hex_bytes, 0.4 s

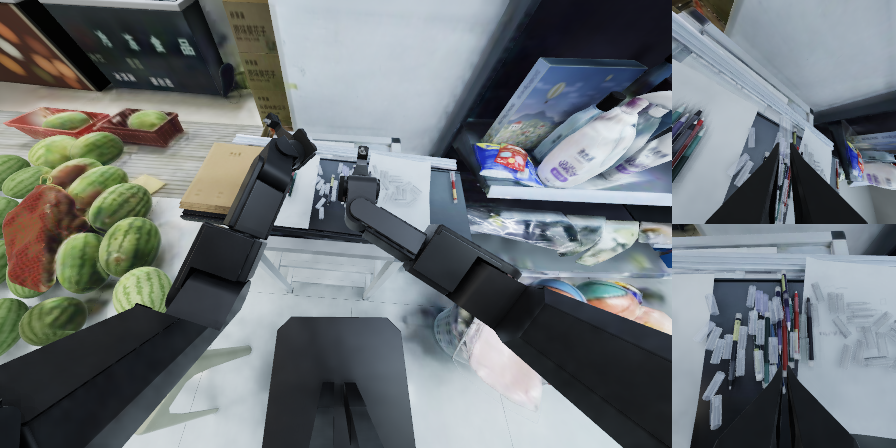R 67 478 378, 6 79 61, 99 1 -11, 4. L -67 409 478, 38 51 77, 71 -69 10, 11. Base. Camera 531, 1 88 48, 100 -1 0

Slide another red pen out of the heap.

8218008DD7EC8247F2F4B8358087F67FF813809EEC800800800
